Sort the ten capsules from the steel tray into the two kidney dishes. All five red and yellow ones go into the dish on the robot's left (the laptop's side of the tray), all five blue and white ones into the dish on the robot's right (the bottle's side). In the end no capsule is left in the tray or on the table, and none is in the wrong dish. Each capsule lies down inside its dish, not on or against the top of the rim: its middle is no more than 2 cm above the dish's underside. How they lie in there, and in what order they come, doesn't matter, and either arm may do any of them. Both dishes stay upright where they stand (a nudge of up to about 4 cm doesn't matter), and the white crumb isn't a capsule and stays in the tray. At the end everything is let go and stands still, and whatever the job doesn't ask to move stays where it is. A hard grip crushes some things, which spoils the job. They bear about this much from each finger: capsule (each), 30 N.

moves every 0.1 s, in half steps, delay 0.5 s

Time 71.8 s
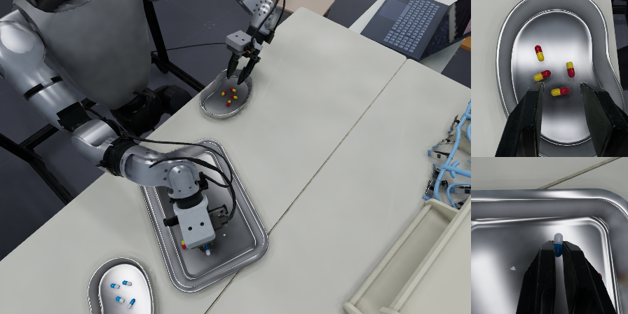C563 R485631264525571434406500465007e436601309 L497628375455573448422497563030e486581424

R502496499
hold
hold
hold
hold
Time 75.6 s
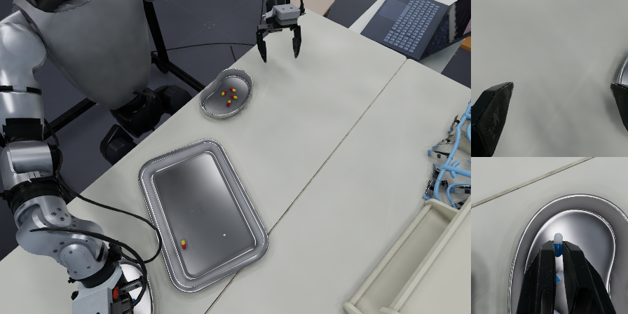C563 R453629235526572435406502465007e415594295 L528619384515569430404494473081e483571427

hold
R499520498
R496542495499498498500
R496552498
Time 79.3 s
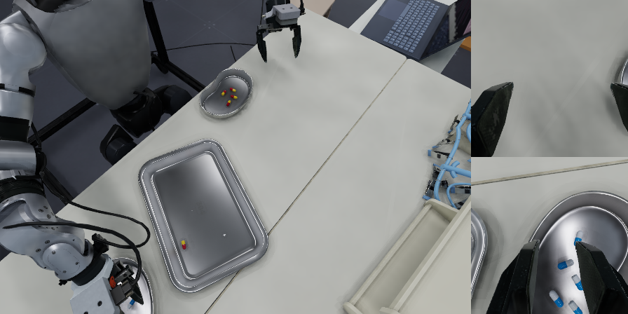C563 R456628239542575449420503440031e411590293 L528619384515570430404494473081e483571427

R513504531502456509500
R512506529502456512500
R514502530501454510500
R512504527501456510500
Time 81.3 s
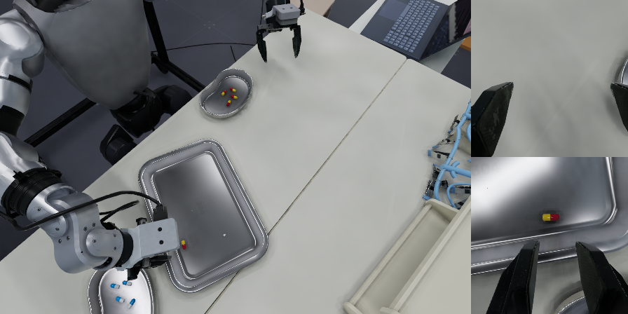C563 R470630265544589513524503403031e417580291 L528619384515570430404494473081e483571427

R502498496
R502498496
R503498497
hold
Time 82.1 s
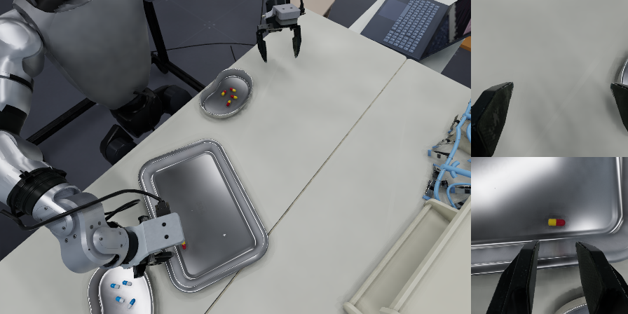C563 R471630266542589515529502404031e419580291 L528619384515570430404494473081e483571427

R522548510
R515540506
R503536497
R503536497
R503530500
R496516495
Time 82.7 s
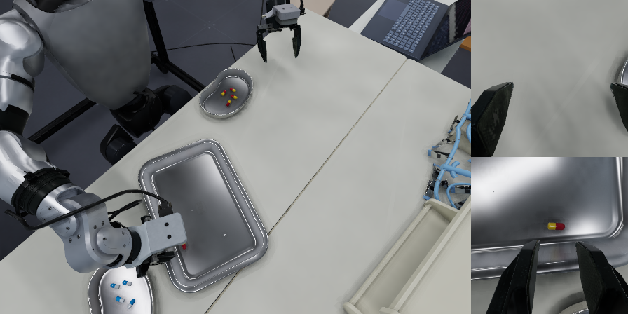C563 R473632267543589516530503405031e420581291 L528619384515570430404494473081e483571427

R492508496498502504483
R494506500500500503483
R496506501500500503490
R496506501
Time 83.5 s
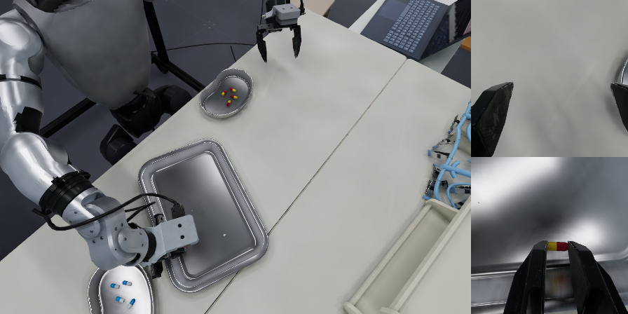C563 R475639268543589516529503404017e425585293 L528619384515570430404494473081e483571427

R493452498
R495438497
R500456500
R504478505
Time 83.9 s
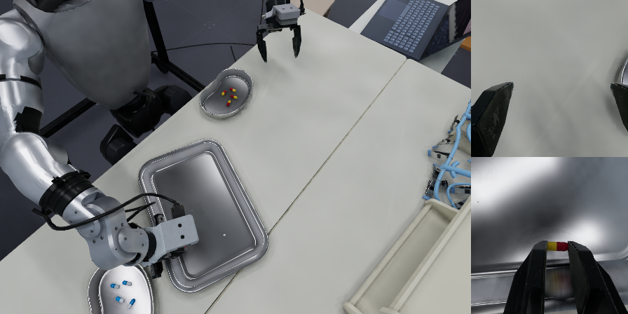C563 R475639268543589515530502405017e425585293 L528619384515570430404494473081e483571427

R507490505
R507492502
R506492500
R504492499
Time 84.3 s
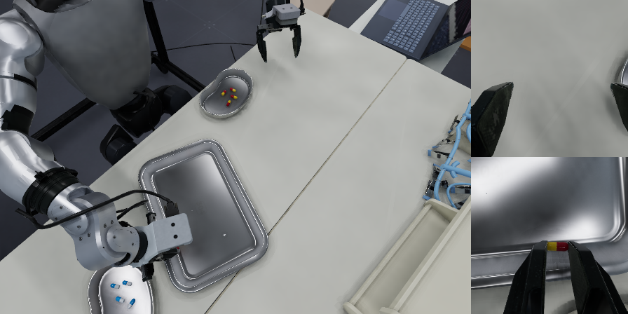C563 R473633267541590514529501404017e422582292 L528619384515570430404494473081e483571427

R504492499
R504492499
R503494500
hold
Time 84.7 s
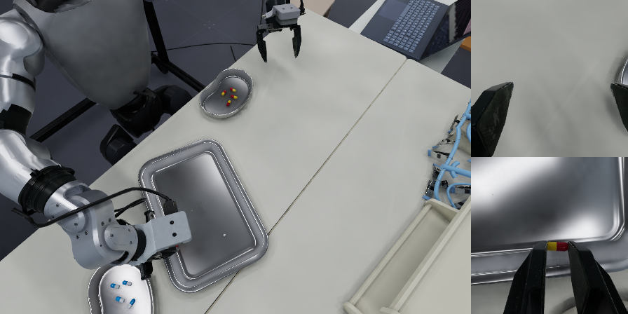C563 R473631267540590514529502404017e421581291 L528619384515570430404494473081e483571427

hold
hold
hold
R502500514500498497500
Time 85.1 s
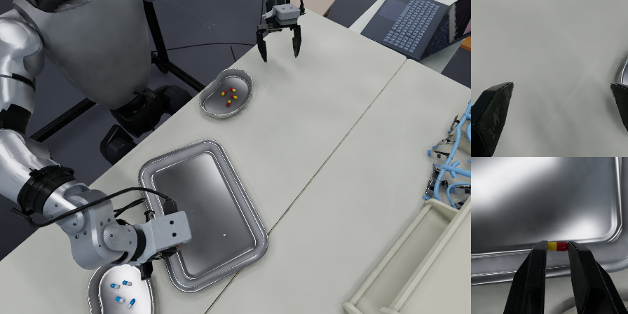C563 R473631267541590514529502404017e421581291 L528619384515570430404494473081e483571427

R505498527500494497500
R508498543502490496500
R508498550503488497500
R508498556503486497500
R510498559502484496500
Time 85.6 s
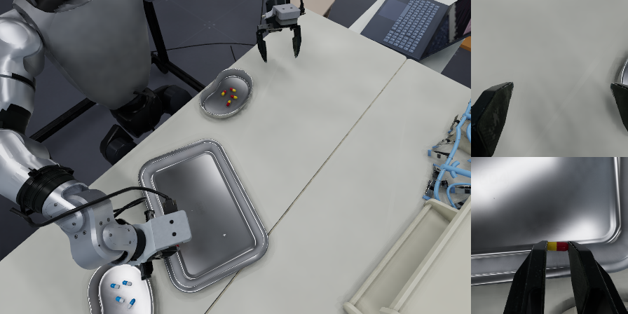C563 R473630268542590515530502405017e421581291 L528619384515570430404494473081e483571427

R510498565503484495500
R511498569503482495500
R513496575503482495500
R513496578503480495500
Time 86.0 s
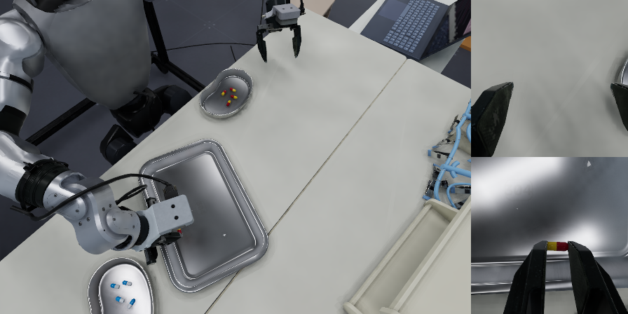C563 R474630273543589518534502406017e418581291 L528619384515570430404494473081e483571427

R514498582505480496500
R514498585506480495500
R513500583506480495500
R511498582505480493500
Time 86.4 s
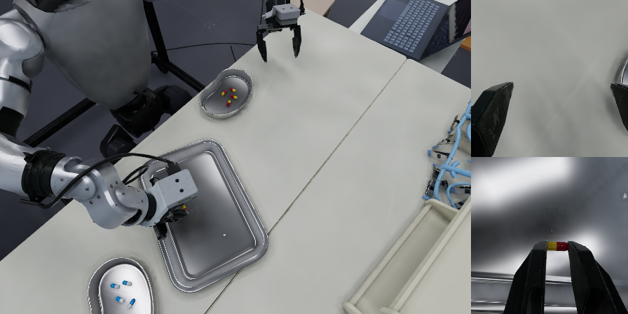C563 R476629286543587524545502411017e416581291 L528619384515570430404494473081e483571427

R513500581505480496500
R511500582505480496500
R513500581505480496500
R511500582505478496500
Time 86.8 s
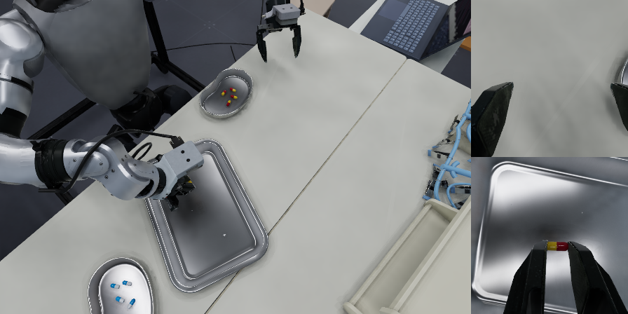C563 R479628300542585531556503417017e418583291 L528619384515570430404494473081e483571427

R513502581505478496500
R511502579505480496500e534528521
R510502578505480496500e535528526
R512502576503480495500
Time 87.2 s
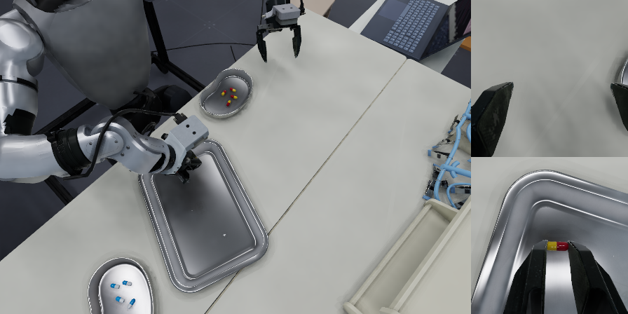C563 R481628314540583538566503425017e421585293 L528619384515570430404494473081e483571427

R514502572503482495500
R512504576503480495500
R513504575503480497500
R513506575503480497500
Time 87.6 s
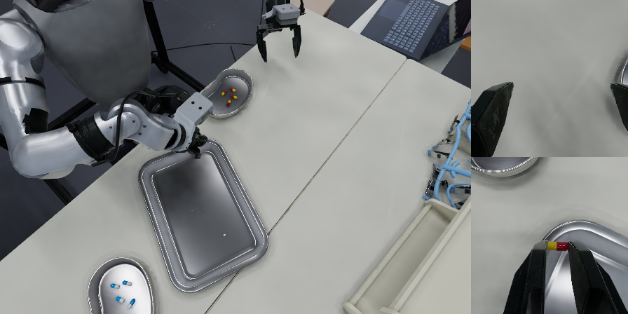C563 R484628329536581546575504434017e427589296 L528619384515570430404494473081e483571427

R510506549502488499500
R508506543503490497500
R509504545502490496500
R510502552505486496500
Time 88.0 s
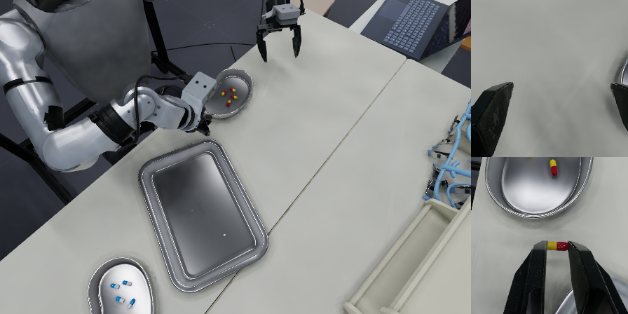C563 R486628343532578554583504445017e434592300 L528619384515570430404494473081e483571427

R507502530500492497500
R506504526502492499500
R503502529502492499500
R504502530503492497500
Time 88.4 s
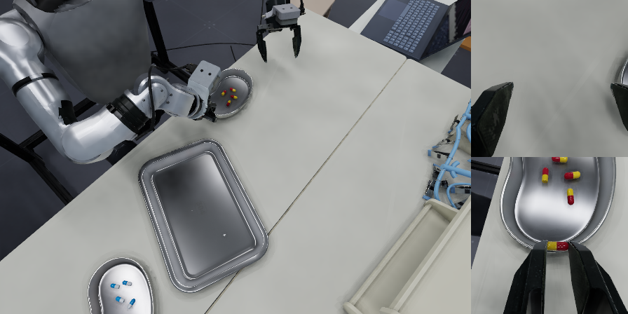C563 R487629352528577557587505451017e439593305 L528619384515570430404494473081e483571427

R503502526503494497500
R502502524503494497500
R502502524502494499500
R502502524500494497500
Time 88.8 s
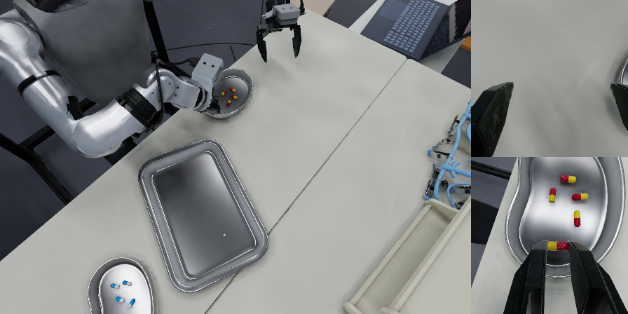C563 R489629358526576559590504456017e442593308 L528619384515570430404494473081e483571427

R504502523500494497500
R501500517
R502500512
R499500508
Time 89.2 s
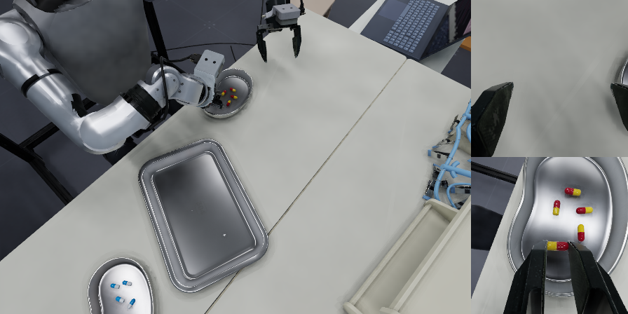C563 R490629361525576561591504458017e443594310 L528619384515570430404494473081e483571427

R499498508
R499498508
R498498510
R499498508
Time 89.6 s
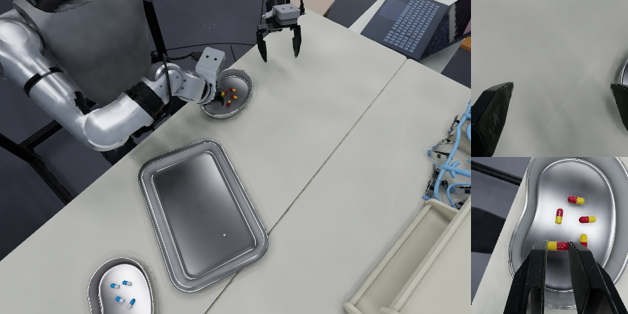C563 R490630363524576561592504460017e444594312 L528619384515570430404494473081e483571427

R498500504
hold
hold
hold
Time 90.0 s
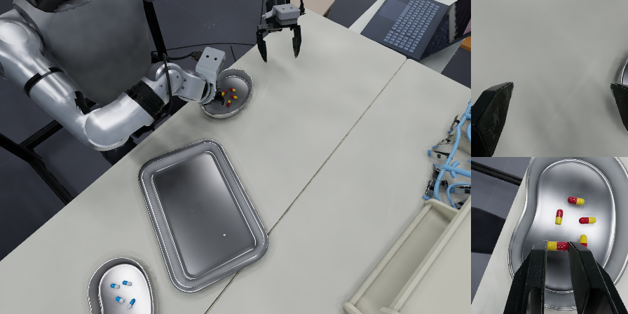C563 R490630364524575561592503460017e445594312 L528619384515570430404494473081e483571427

hold
R500522500
R500542500
R502550499
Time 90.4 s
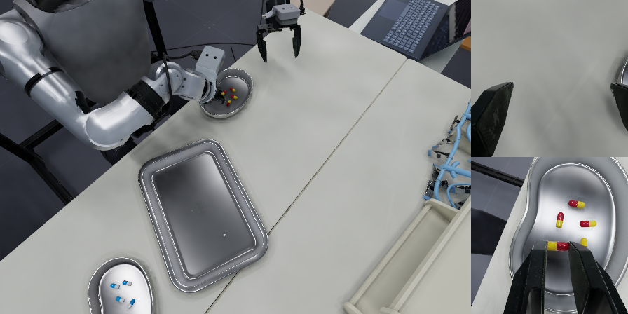C563 R490629364524575562592503461017e445594312 L528619384515570430404494473081e483571427

R503546500
R503528500
R502512499
R500502500500500500515
R500502500500500500515
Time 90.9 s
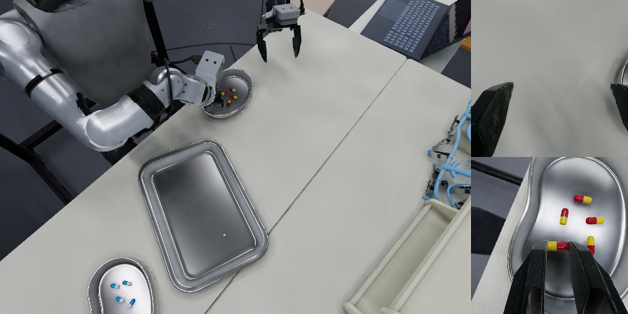C563 R490633364523575562592504461017e444595312 L528619384515570430404494473081e483571427

R500502500500500500509
hold
hold
hold
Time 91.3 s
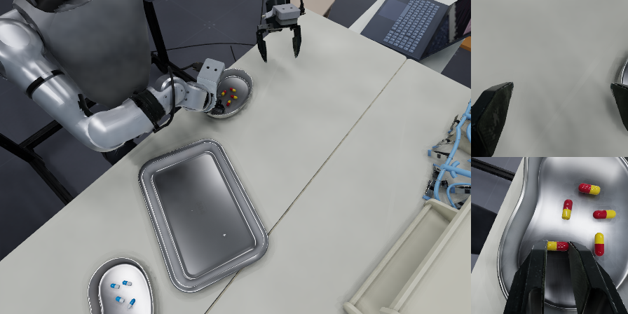C563 R490638365523575562592503462017e443598313 L528619384515570430404494473081e483571427

R500484500
R500466500
R500448500
R500442500
